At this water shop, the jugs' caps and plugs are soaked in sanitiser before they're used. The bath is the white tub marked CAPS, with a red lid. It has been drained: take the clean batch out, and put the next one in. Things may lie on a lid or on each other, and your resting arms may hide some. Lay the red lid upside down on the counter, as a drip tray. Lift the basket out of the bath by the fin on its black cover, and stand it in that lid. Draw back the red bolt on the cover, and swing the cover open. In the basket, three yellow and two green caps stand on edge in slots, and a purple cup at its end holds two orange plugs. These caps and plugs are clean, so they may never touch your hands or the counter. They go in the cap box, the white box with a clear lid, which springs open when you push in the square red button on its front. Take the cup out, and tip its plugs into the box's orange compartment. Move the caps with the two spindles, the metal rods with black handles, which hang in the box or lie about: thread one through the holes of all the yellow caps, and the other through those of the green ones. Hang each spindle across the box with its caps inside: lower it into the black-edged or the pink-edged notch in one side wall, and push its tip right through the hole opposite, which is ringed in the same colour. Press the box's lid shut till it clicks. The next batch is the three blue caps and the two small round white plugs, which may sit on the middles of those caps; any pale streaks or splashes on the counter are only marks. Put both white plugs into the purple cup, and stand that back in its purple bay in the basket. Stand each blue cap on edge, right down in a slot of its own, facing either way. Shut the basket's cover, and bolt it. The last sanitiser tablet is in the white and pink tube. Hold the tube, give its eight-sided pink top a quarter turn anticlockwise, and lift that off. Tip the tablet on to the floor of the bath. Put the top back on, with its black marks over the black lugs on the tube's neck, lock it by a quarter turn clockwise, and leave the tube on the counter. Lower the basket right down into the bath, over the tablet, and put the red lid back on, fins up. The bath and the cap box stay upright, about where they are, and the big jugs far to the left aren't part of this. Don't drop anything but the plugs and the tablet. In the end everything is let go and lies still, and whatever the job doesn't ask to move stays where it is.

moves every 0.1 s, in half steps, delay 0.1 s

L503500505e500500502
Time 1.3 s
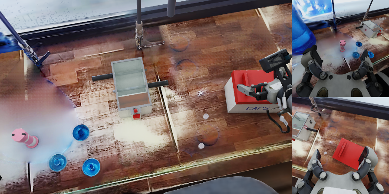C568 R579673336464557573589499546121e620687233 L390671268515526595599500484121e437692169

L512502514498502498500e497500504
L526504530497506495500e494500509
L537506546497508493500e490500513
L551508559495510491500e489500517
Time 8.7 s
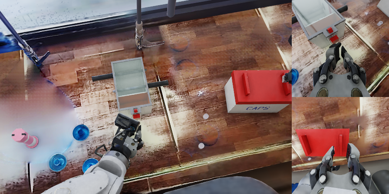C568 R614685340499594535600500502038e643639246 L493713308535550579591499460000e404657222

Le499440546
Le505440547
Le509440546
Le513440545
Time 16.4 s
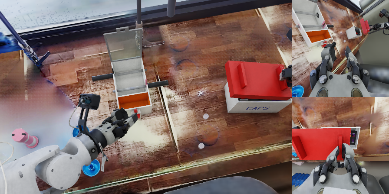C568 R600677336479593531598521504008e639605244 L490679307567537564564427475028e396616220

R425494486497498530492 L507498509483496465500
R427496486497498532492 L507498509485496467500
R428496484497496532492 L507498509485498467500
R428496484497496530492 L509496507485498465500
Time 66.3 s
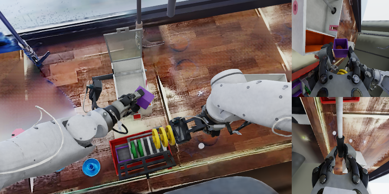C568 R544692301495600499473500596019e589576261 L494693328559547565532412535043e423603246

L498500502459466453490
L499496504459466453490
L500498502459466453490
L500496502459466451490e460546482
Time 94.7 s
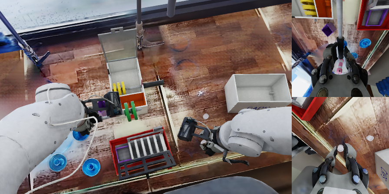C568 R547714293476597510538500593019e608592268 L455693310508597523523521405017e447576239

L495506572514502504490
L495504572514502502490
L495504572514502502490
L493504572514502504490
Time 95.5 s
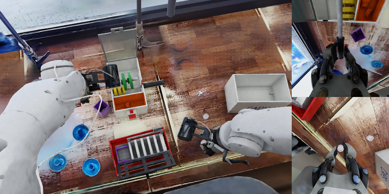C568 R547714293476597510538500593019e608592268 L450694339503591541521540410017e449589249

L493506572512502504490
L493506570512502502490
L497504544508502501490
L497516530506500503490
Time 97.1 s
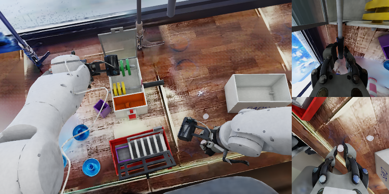C568 R547714293476597510538500593019e608592268 L448705353500587549518548414017e450604257

L506500503
L506500503
L504500503
L504500503
L504500501
L504500501
L504500501
L504500503
L504500503
L504500503
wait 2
L502514500500500502490
L500530500499498506490
L498542498497498506490
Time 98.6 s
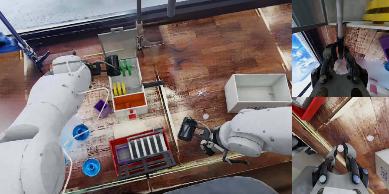C568 R547714293476597510538500593019e608592268 L448708354498587549517548414017e450606258

L502542498497500504490
L500526500
L502516500
L502510502
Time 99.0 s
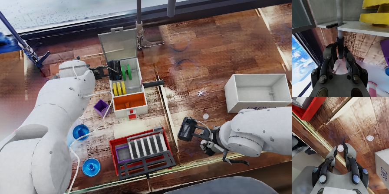C568 R547714293476597510538500593019e608592268 L448713353497588548517548414017e451611259

L510508504
L517504505
L521500505
L522500503
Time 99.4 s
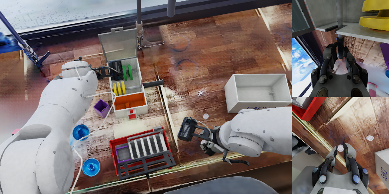C568 R547714293476597510538500593019e608592268 L450714354496588548516548414017e453612259

L520500503
L518500503
L518500503
L518502503
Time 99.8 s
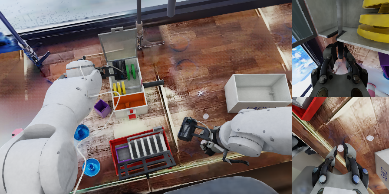C568 R547714293476597510538500593019e608592268 L452714355496588548516548414017e454612260

L518502503
L510502502
L504500501
hold
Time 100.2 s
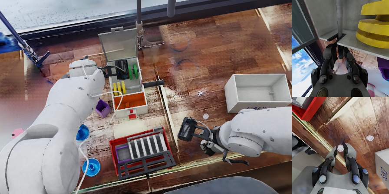C568 R547714293476597510538500593019e608592268 L454715355497588548516548414017e455613260

L504500499
L504500499
L504500501
hold
hold
L504502499
L504502499
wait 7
L506500501
L510500502
L514500504
L515500504
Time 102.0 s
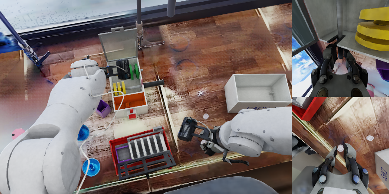C568 R547714293476597510538500593019e608592268 L455715355496588548517548414017e455613260

L514500502
L514500500
L514500500
L514500502
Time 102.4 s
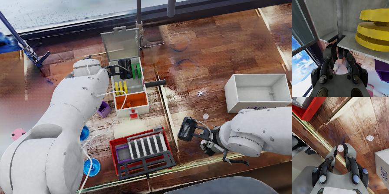C568 R547714293476597510538500593019e608592268 L457715355496588548517548414017e456613260

L510500502
L504500501
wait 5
L502500500500500500520
L502500500500500500520
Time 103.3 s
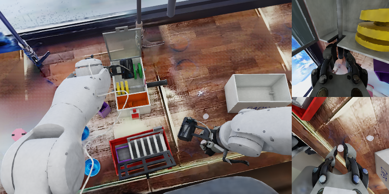C568 R547714293476597510538500593019e608592268 L458715356496588548517548414019e456614260

L502500500500500502517
hold
L496500499
L494500499
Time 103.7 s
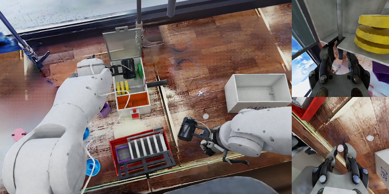C568 R547714293476597510538500593019e608592268 L459714356496588548516548414036e457613260

L494500499
L494484489
L495466479
L498434473502498498464
L499412469501496496464
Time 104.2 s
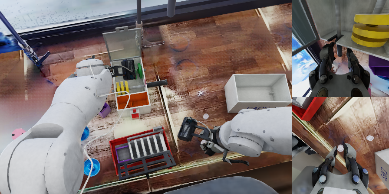C568 R547714293476597510538500593019e608592268 L460707351497588547517547414014e456603257

L501388478499490492477
L504376490500486486500
L506370499501484484500
L505372497501484484500
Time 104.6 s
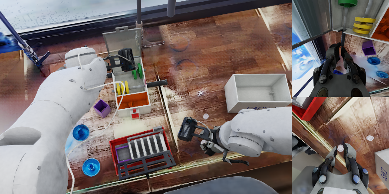C568 R547714293476597510538500593019e608592268 L462683348501589546530543415000e454589250

L508374499501484484500e478450462
L506376499499482484500e477458466
L509388506501482480500
L509400509503480478500
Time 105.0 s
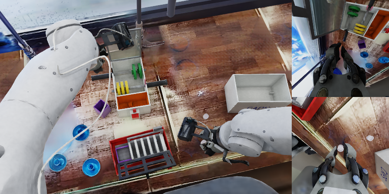C568 R547714293476597510538500593019e608592268 L464663348506589545544538419000e451582245

L506428513504478476500
L507444519504478476500
L504468523504474474500
L506484527504472472500
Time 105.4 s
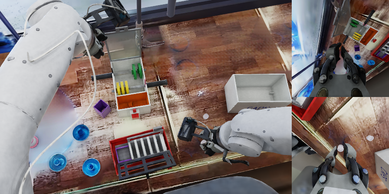C568 R547714293476597510538500593019e608592268 L467651351515586549563530428000e448581243

L504498529505472470500
L505500535505472470500
L501498543507474471500
L500496549509474471500
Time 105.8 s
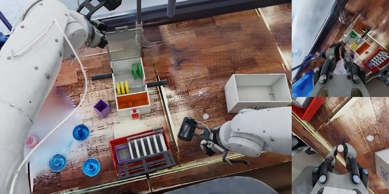C568 R547714293476597510538500593019e608592268 L469650360523579557582516445000e446585246

L499494559511472471500
L499494561512472474500
L498498538506484485500
L499508530504488486500
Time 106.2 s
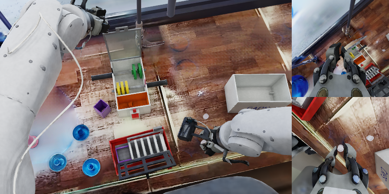C568 R547714293476597510538500593019e608592268 L469649369525572565591506458000e445591250

L499510534506486487500
L499512530506488489500
L500518514503494494500
L497520506
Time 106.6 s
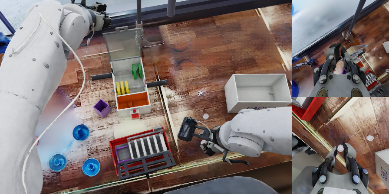C568 R547714293476597510538500593019e608592268 L469651374526567570594500465000e445595252

L496524501
L496522501
L494518501500498500500
L494516501
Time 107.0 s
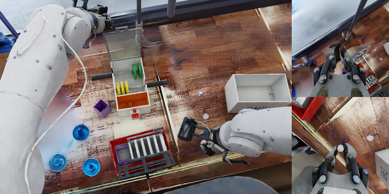C568 R547714293476597510538500593019e608592268 L470654375526566570594500465000e445596253

L492518501
L492518501
L492514501
L492508501
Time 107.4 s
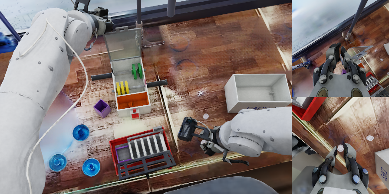C568 R547714293476597510538500593019e608592268 L470656375526567570594499466000e445597253

L494504499
L494502499
L494502499
L492502501
L492502501
L494502501
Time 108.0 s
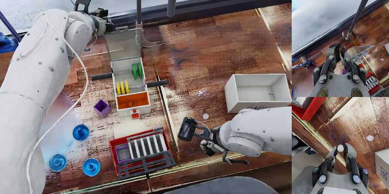C568 R547714293476597510538500593019e608592268 L470657375526567570594500466000e445597253

L496502501
L496502499
L496502499
L496502499
L494500501
L494500501
L494500499
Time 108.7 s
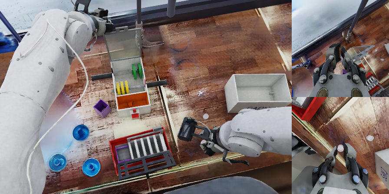C568 R547714293476597510538500593019e608592268 L469657375526567570594500466000e445597253

L496502499
L502504472498498502500
L511506445495500503500
L515508430493502503500
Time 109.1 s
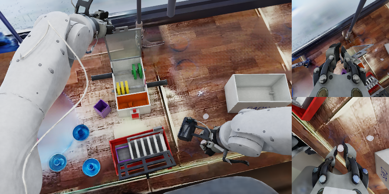C568 R547714293476597510538500593019e608592268 L471658368525568569594500466000e443592250

L515510431491502503500
L517514432491502503500
L519516432493502503500
L519524434491504503500
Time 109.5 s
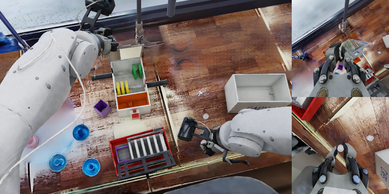C568 R547714293476597510538500593019e608592268 L475660356524572565594500465000e441584244

L516530438491504503500
L515536442491502503500
L516540440491502503500
L515544444491502503500
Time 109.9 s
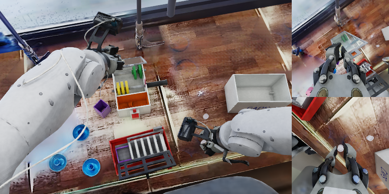C568 R547714293476597510538500593019e608592268 L479668343524576560593500463000e441580241

L514550448489502504500
L513556454489502504500
L515558456491502503500e495510507
L513564459491502503500e496516514
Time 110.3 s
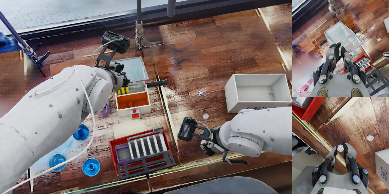C568 R547714293476597510538500593019e608592268 L481677336523579556592500462000e441580241

L514566464489504502500
L513566470489504504500
L512568474491502505500
L509564479493502503500
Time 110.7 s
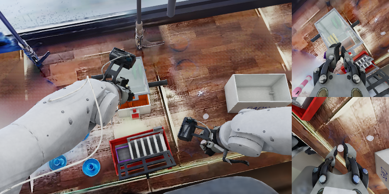C568 R547714293476597510538500593019e608592268 L485690330523583551592500460000e442585245

L506560485491502503500
L502552490493500503500
L501546494493500503500
L501536496
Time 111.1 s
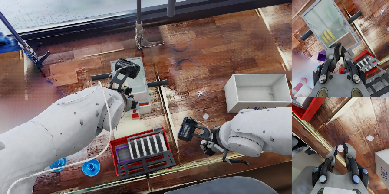C568 R547714293476597510538500593019e608592268 L486699328522585548591499459000e444588248

L500528498
L498524498498502502500
L498524500
L496516499
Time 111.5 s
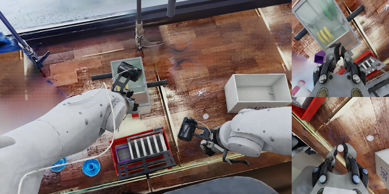C568 R547714293476597510538500593019e608592268 L487704328522586546591499458000e445591250

L496508499
L494490497
L491478494
L482466485
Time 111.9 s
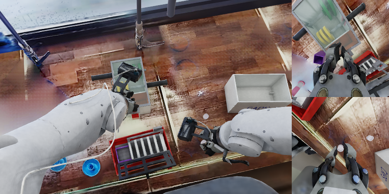C568 R547714293476597510538500593019e608592268 L486701327522586546591500458000e444589248

L475462476
L468462471
L465462468
L463462468
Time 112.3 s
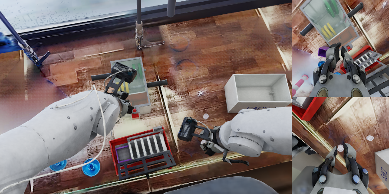C568 R547714293476597510538500593019e608592268 L481695322522586546591499458000e441584243

L465462468e464470460
L477476480e474484474
L491492493
hold
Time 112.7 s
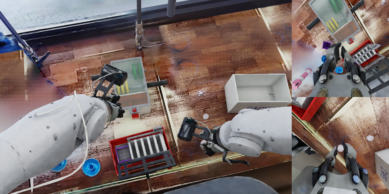C568 R547714293476597510538500593019e608591268 L477690318521586546591500458000e436580238

hold
hold
R481478507500498502490 L485504490498504502540
R461456514 L471510479495508503540
R452442523503496505490 L460514473495508505540
